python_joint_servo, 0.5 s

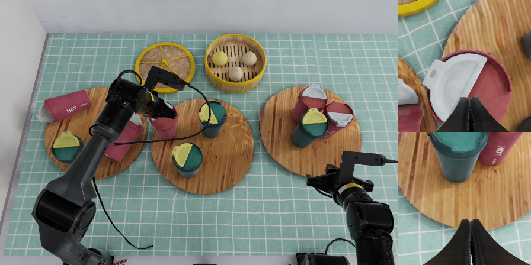R joints -5 46 -41 -1 49 1, 229 -316 221, 66 -9 -74, -9 -99 4, 0. L joints -25 103 -101 1 70 -1, 401 132 210, 35 -14 -93, -39 -92 0, 0. Camera 6 1 969, 39 2 -92, 2 -100 -1
right.servo_j([-0.086, 0.801, -0.713, -0.013, 0.855, 0.019])
right.gripper.move(0.000)
left.servo_j([-0.443, 1.805, -1.757, 0.011, 1.226, -0.013])
left.gripper.move(0.000)

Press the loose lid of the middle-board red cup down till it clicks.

right.servo_j([-0.086, 0.801, -0.716, -0.016, 0.855, 0.019])
left.servo_j([-0.444, 1.913, -1.832, 0.005, 1.281, -0.013])
